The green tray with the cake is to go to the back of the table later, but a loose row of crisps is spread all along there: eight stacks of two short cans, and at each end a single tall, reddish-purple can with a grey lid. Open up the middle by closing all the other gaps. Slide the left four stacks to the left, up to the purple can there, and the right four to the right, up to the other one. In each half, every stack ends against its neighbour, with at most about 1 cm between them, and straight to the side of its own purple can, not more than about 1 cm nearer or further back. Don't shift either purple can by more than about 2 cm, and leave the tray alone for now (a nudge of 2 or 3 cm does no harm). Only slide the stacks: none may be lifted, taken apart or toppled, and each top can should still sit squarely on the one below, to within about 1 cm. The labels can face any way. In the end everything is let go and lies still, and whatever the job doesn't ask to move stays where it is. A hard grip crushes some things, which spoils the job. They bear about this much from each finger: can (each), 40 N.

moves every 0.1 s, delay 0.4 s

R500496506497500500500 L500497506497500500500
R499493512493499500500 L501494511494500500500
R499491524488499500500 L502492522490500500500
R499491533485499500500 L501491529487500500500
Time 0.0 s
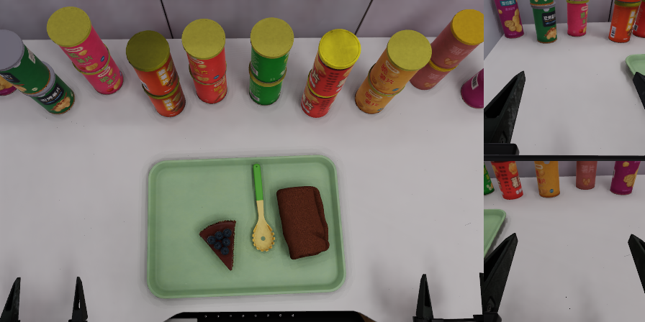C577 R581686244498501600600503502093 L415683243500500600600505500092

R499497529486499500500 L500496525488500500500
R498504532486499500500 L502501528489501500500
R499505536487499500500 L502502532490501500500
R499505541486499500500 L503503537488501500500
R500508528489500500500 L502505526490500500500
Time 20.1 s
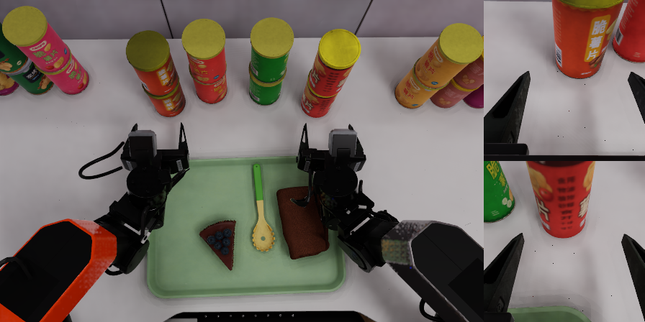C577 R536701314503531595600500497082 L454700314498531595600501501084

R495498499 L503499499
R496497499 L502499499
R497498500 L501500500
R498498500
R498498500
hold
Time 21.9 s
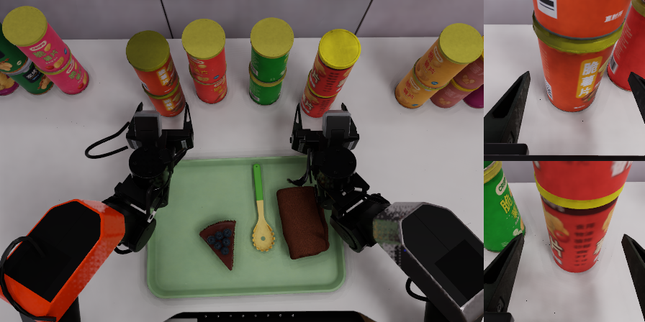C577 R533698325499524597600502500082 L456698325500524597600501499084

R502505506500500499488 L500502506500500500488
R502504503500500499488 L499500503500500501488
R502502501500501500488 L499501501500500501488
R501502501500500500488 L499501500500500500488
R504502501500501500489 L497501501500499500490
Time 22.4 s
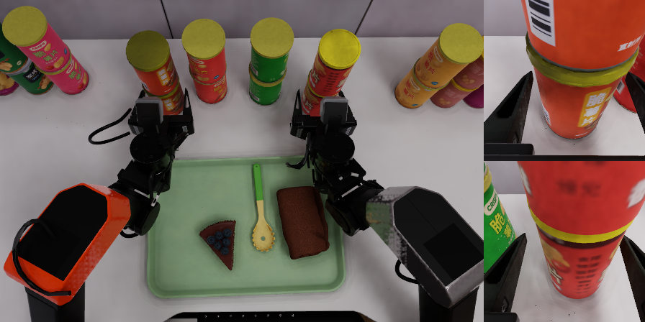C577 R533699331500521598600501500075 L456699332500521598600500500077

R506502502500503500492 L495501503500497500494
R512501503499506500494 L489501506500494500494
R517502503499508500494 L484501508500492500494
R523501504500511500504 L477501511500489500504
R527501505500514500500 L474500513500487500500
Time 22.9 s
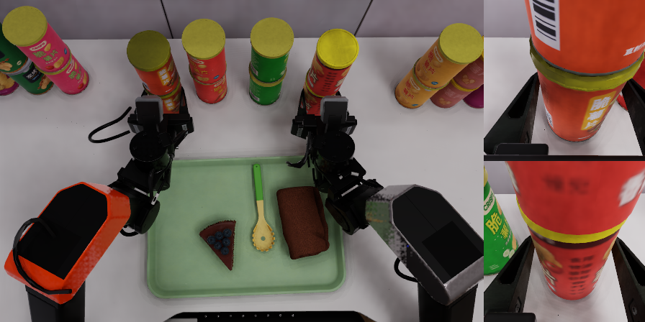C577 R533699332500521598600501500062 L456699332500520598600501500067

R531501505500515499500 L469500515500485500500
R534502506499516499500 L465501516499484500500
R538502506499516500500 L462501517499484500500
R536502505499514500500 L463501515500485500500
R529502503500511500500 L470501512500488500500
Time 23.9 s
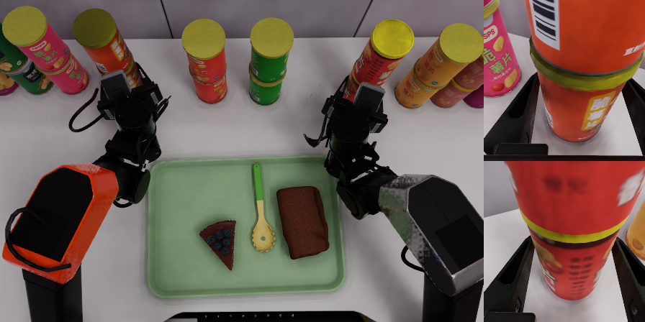C577 R556699336536521591593501463062 L433699343463521591593501537067

R513502500499503500500 L489501502
R512502499499503499500 L489501502499498500500
R512502499 L489501502
R513501500499503500500 L489501502500497500500
R512501500 L489501501
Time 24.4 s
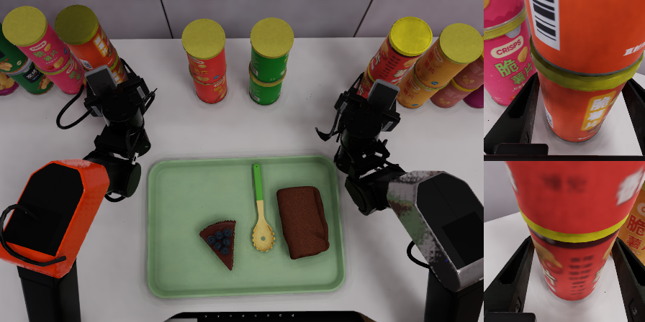C577 R563699337541520589591502458062 L425699344458520589591501542067

R507502499 L493501501
R505501499 L495501500
R504502499 L497501500
R504502499 L497501500
R504502499 L497501500
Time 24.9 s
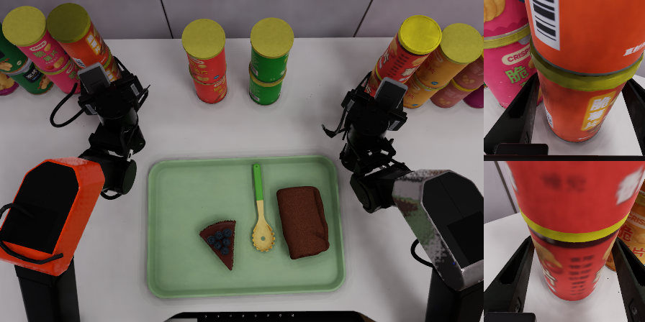C577 R566699337543521588590502456062 L422699345457520588590501544067

R503502499 L497501500
R502501499 L497501500
L498501500
hold
hold
hold
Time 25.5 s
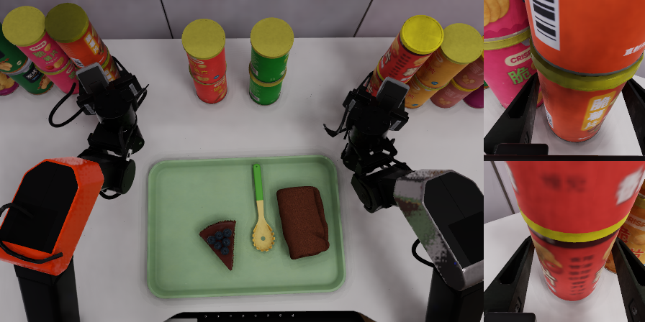C577 R567699337543521588589501455062 L421699345456520588590501544067

R500501500500500500514 L500500500499500500514
R500501499500500500512 L500501499499500501510
R499500498500500500508 L501499497500500500506
R496498497 L504498496
R491498489501498500500 L508498488500502500500
R486497482501496501500 L511498481500504500500
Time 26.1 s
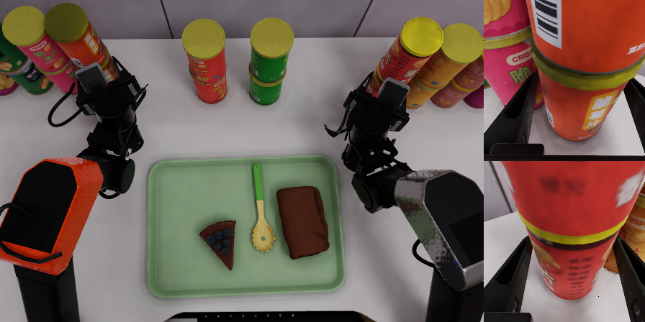C577 R568700337544522587589501455069 L421699345456521587589501545073

R477496477499493502509 L520496473499507499505
R471493475499490503509 L525494470497509498505
R475492480499491502505 L523493476498509498500
R473492483498490503500 L525492478498510498500
R467493485497488503500 L529494477496512498500
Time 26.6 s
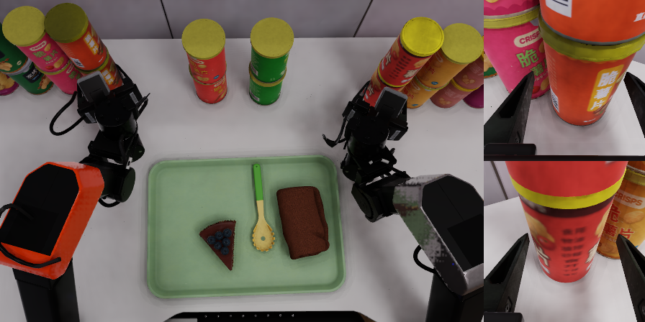C577 R566702331543524587590499456074 L422701340457522588590502543077

R468493486498488503500 L528494479497512499500
R466493489500487502500 L530492482499513499500
R463494491500485502500 L534495483499514499500
R466495493500487501500 L530495485500512500500
R467495496501488501500 L531495488501513500500
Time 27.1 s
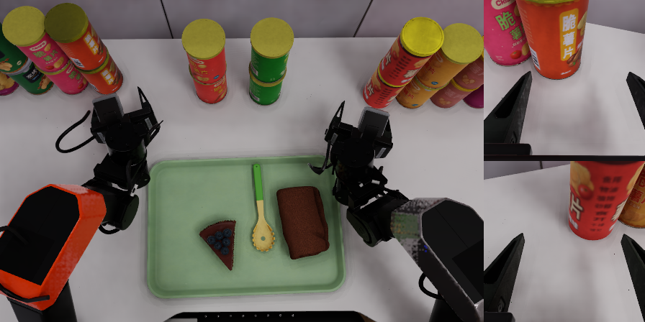C577 R554702322528530591596499471081 L434701329472529591596502529081

R462496498501486501500 L534496489501515500500
R466496498501487501500 L529497490500512500500
R465497501501488501500 L530496492500512500500
R462498504501487501500 L533496493501513500500
R461499504501487501500 L533497494501513500500
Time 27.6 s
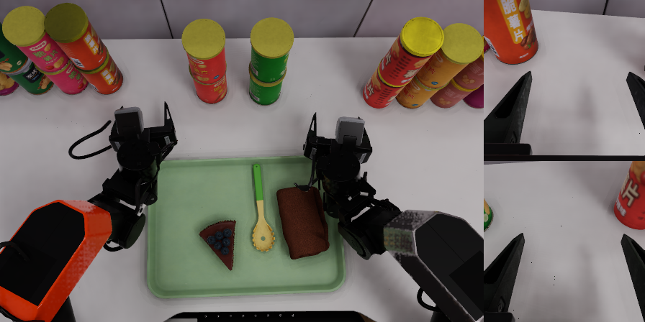C577 R541701318511532594599500488081 L446700324489531594599501511081

R468501505501490501500 L529497498501511499500
R473501505500492501500 L524498500501508500500
R477500505500494500500 L521498501500506500500
R480499504501495500500 L519499500500506500500
R482499503501495501500 L516499500500505500500
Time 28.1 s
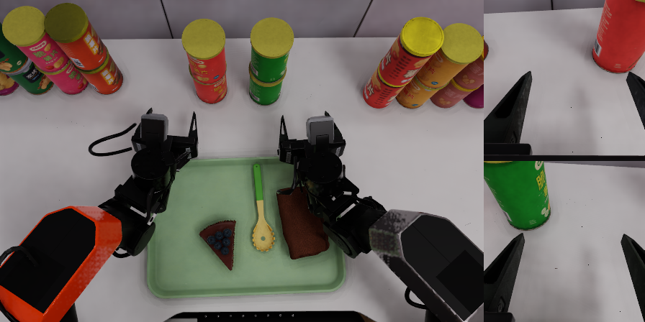C577 R525700319491532594600500509081 L460700320509531595600501490081

R485500502500496501500 L513499500500504500500
R487500502500496500500 L512499500500503500500
R487499502501496501500 L511498500501503500500
R487499501501497501500 L511499499501504501500
R487499501500497501500 L511499499500504501500
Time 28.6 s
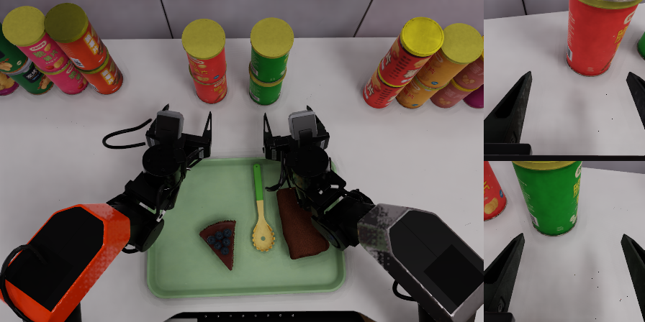C577 R516700321483532593598501518081 L469700321518531593598500481081

R489498501501497501500 L508498499
R493498500 L506498499
R494499499 L504498499
R494498499 L504498499
R494498499 L504499499
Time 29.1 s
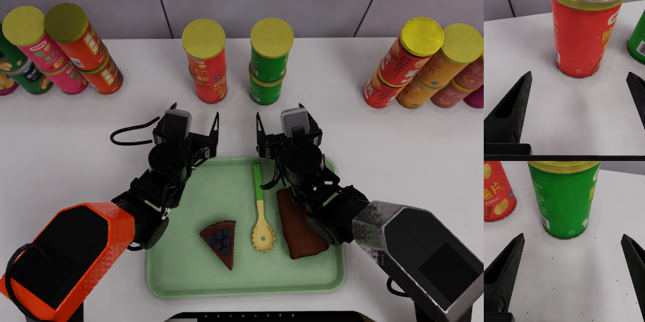C577 R512700322480532593598501521081 L472700322521531593597501477081

R495498499 L504498499
R496499499 L503499499
R498499500
hold
hold
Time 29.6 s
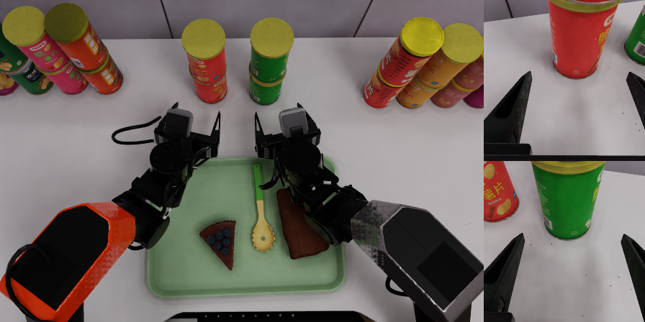C577 R512701322479532593598501522081 L472700322522531592597501477081

hold
R498500510501500500500 L503499510502500499500
R495499520503500501500 L506499520504500499500
R494501530504500501500 L508501531505500499500
R496505536505501500500 L507505536505499499500
R499506525503501500500 L503505525503499499500
R499508518502501500500 L502507519502499499500
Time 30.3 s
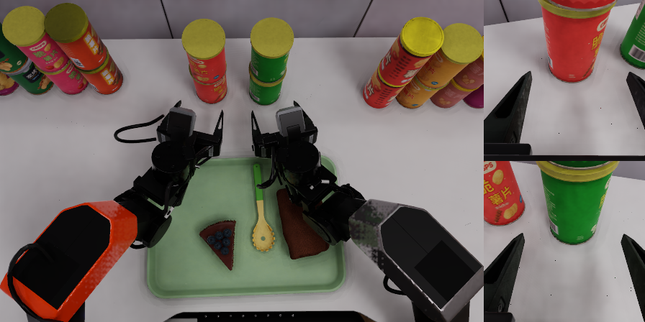C577 R510700323477530593597501524081 L474699322523530592597501475081

R498505518502501500500 L503504519
R499503518502501501494 L503502518502499500494
R501504513501501500494 L501503512501499500494
R501505506500500500488 L499504506500500500488
R501503502499500500488 L498503503500500500488
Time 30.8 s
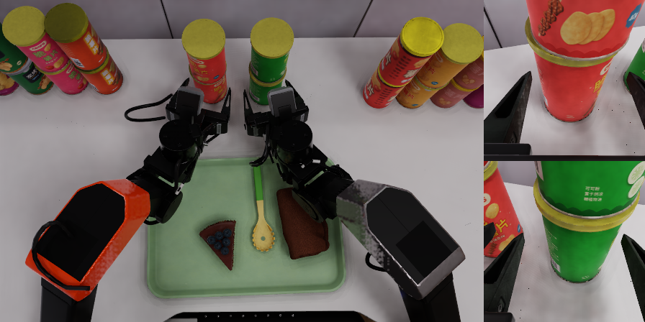C577 R506699335476523594597501525081 L478698335524522594597501475081

R502502501499500500488 L499502501500500500488
R502501501500500500490 L499502500500500500490
R504501500500502500492 L497502501500498500491
R506501500500503500494 L495502501500497500494
R510501500500506500494 L491501502500494500504
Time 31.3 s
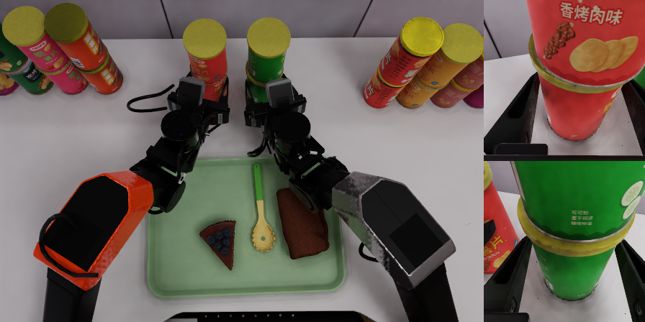C577 R505699339476521595597501524067 L478699339524521595597501476067

R514501499500509500504 L488501503500492500500
R519501498499511499500 L484501504499489500500
R522500498499513499500 L481501504499487500500
R526501497499515499500 L477501504499485500500
R528501497499516500500 L475501505500484500500
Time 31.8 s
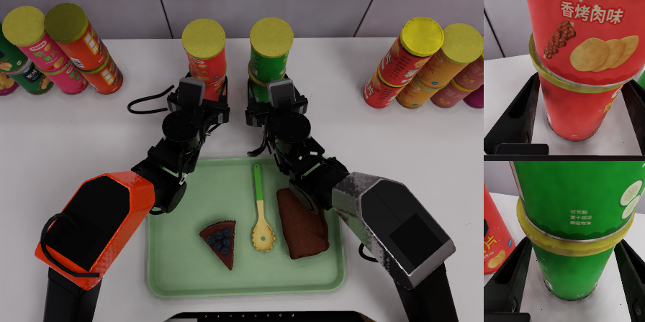C577 R507699339480520596598501520066 L477699340520520596598501479066

R530501497499517500500 L473501506500483500500
R531501497499517499500 L473501506500483500500
R533501497499517499500 L471501506500483500500
R536501497499518499500 L469502507499483500500
R541501497499518499500 L466502507499483500500
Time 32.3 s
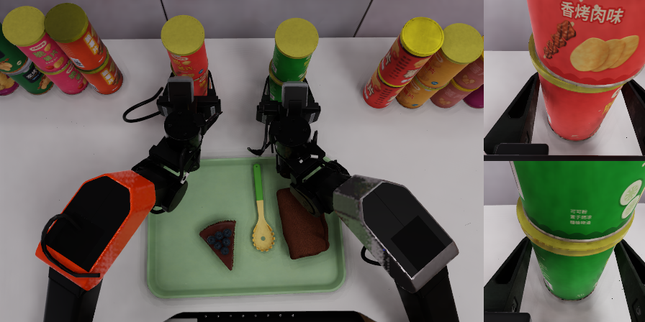C577 R518699338503520598600502496066 L468699341497520598600501502066

R540501498499516499500 L466501506500484500500
R531501498499511499500 L474501505500488500500
R526501498499507499500 L478501504500492500500
R524501498499506499500 L479501503500494500500
R525501498500506499500 L478502502500495500500
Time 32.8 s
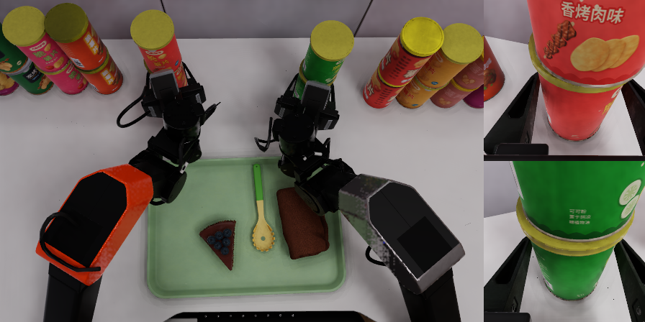C577 R533699337530521593595502469066 L455699343471520593596501530066

R522501499500505499500 L481501501500495500500
R517501498499504499500 L484501500500496500500
R515501498499504499500 L485501500499496500500
R515501498499504499500 L485501500499496500500
R515501499499503500500 L486501500499496500500
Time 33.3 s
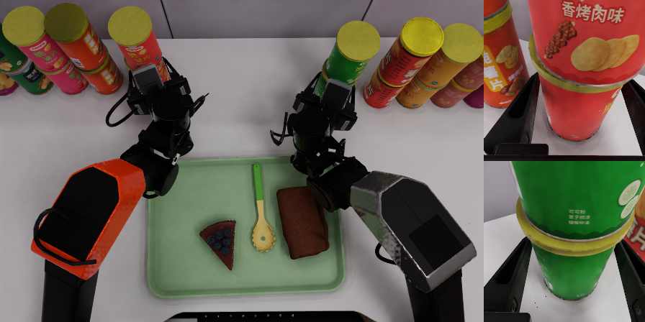C577 R542699337539521590592502460066 L446699345462520590592501539066

R515501499499503500500 L487501500500496500500
R514501499499503499500 L487501500500497501500
R509500499 L490501500
R506500499 L493501500
R506501499 L495501500
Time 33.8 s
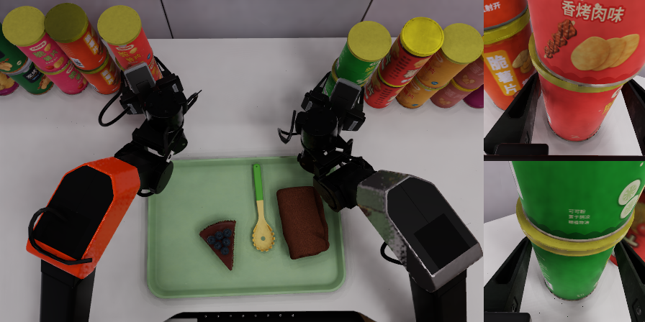C577 R547699337542521588590502457066 L442699345458520589591501542066

R506501499 L496501499
R505501499 L496501500
R504501499 L497501500
R503501499 L497501500
R502501499
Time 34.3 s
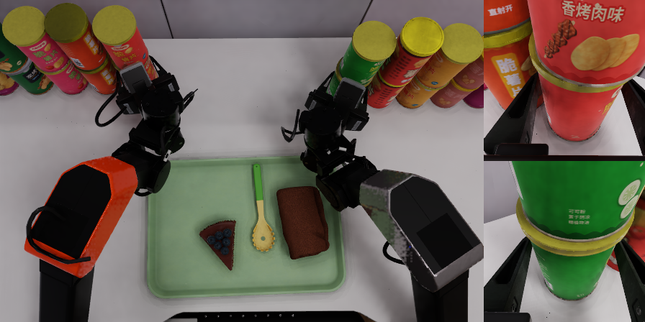C577 R549699337543521588590502456066 L440699345457520588590501544066

hold
hold
hold
hold
hold
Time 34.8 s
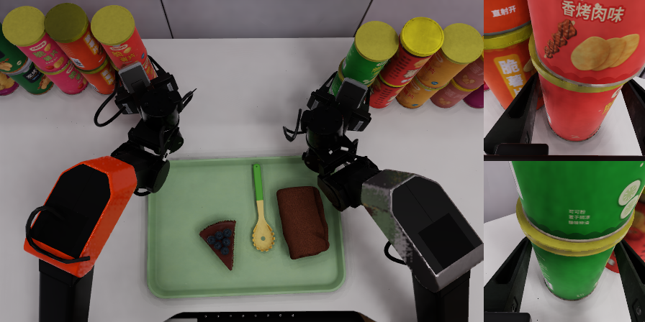C577 R550699337543521588589501455066 L440699345457520588590501544066

R500500500500500500514 L500500499500500500514
R500500500500500500511 L501500499500500500511
R498499499501500501507 L502500498500500499506
R495498497 L505498497
R491498490501498500500 L509498490500502499500
R488497485 L512498484
R486495474500494501513 L513495473501506499513
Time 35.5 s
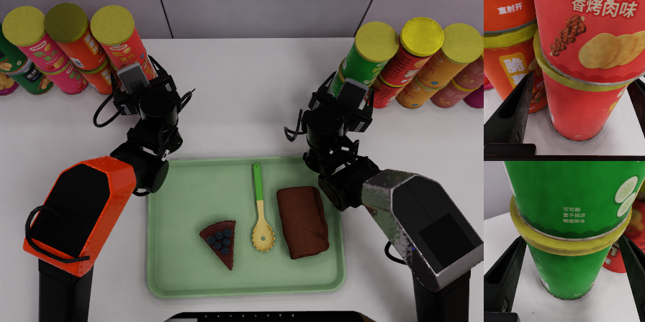C577 R551700336544522587589500454076 L438699345455520587589502545077

R486491468501491502513 L513491466501509499513
R491489477502494502508 L508491475501506499508
R498485477502492502500 L501486476501508499500
R504483472501489502500 L495485472501512498500
R506483472501490502500 L492485472501510498500
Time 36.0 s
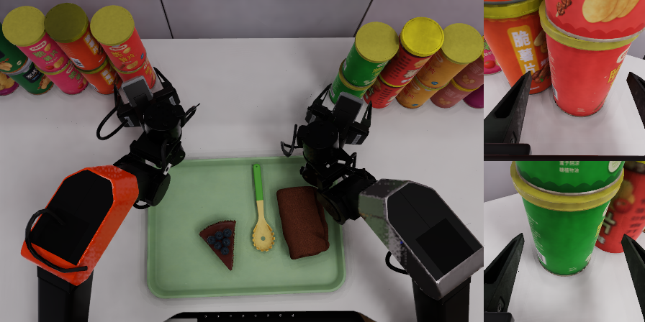C577 R548702329542523588590498457085 L441701338458522588591503542085

R512477476503489503500 L485480476502509498500
R516476476503487503500 L481478476502512499500
R518478479503491502500 L480479480502509499500
R520474482503492502500 L478476483503508499500
R520473484503490502500 L478476484502509499500
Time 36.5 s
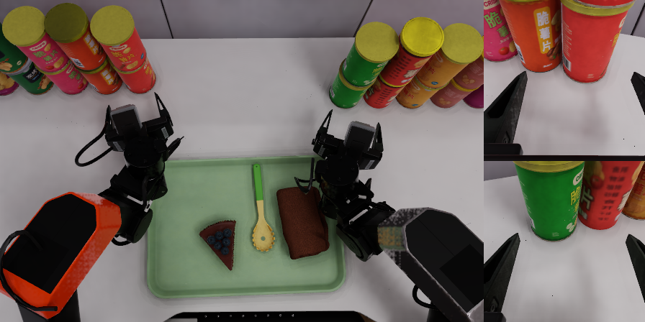C577 R550700317531525592595498469089 L441699326471524593596502529089

R522472484503492503500 L475475484502508498500
R513477489504495503500 L484480490503504498500
R515476489504495502500 L482478490503504499500
R519475487503492501500 L481478488502508500500
R520474488503495501500 L478476489502505500500
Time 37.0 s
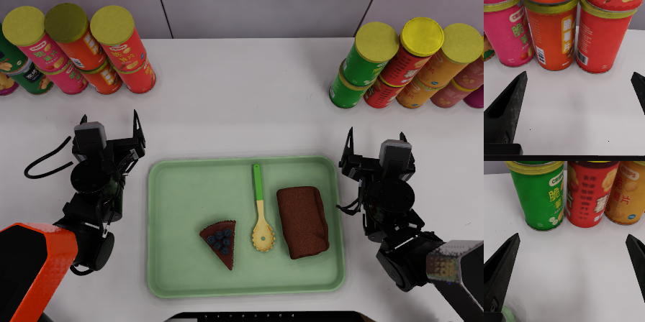C577 R557694309512526596599498488089 L432693317489524596599503511089

R514474491504497502500 L483478492503502499500
R505482496504498501500 L492485496
R502488499504499501500 L498491499
R498492500 L501495500
R498494501 L503496500
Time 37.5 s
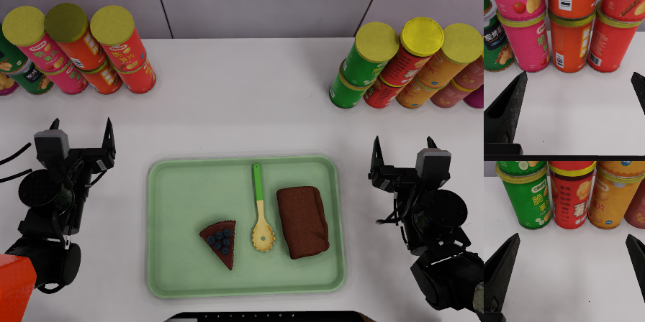C577 R567686303502526597600500498089 L422685311499524597600502501089

R498495501 L503496500
R498495501 L503496500
R498496500 L502497500
R499497500 L501498500
R499498500
